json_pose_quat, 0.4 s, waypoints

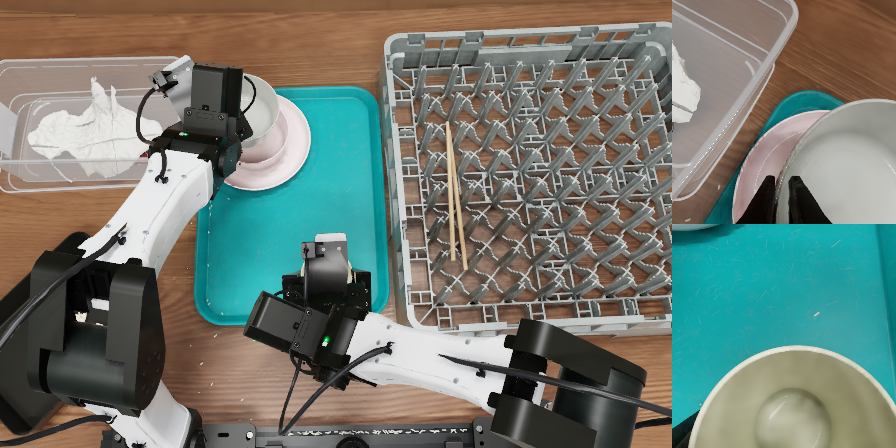R 236 49 78, 64 2 -76, 2 -100 -1, 74. L 469 227 138, 62 27 -73, 48 -87 9, 6. Camera 30 33 914, 33 0 -95, -2 -100 -1
{"right": {"position": [0.236, 0.049, 0.078], "rotation": [0.007, -0.939, -0.009, -0.343], "gripper": 0.074}, "left": {"position": [0.469, 0.227, 0.138], "rotation": [0.052, -0.897, -0.247, -0.363], "gripper": 0.006}}

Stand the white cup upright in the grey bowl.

{"right": {"position": [0.235, 0.047, 0.074], "rotation": [0.003, -0.940, -0.010, -0.341], "gripper": 0.033}, "left": {"position": [0.472, 0.220, 0.124], "rotation": [0.033, -0.901, -0.250, -0.353], "gripper": 0.000}}
